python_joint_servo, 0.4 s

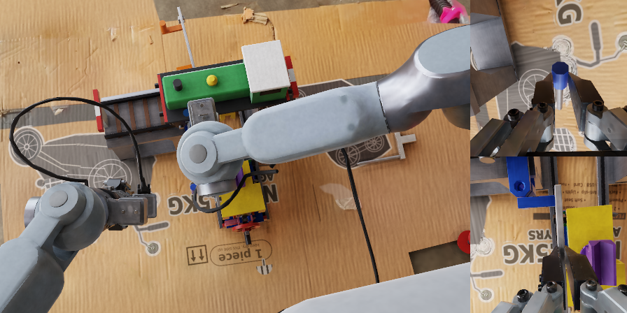R joints 3 78 -78 89 141 4 69, 395 48 165, 22 -1 -98, -5 -100 0, 6. L joints 57 -36 11 -107 33 23 55, 358 215 150, 24 -17 -96, -94 19 -27, 14. Camera 110 65 1206, 26 -6 -96, -22 -98 0
right.servo_j([0.049, 1.366, -1.365, 1.555, 2.458, 0.071, 1.197])
right.gripper.move(0.006)
left.servo_j([0.996, -0.635, 0.189, -1.872, 0.573, 0.410, 0.960])
left.gripper.move(0.014)

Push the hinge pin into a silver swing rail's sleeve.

right.gripper.move(0.000)
left.servo_j([1.102, -0.599, -0.020, -1.865, 0.257, 0.324, 0.865])
left.gripper.move(0.000)
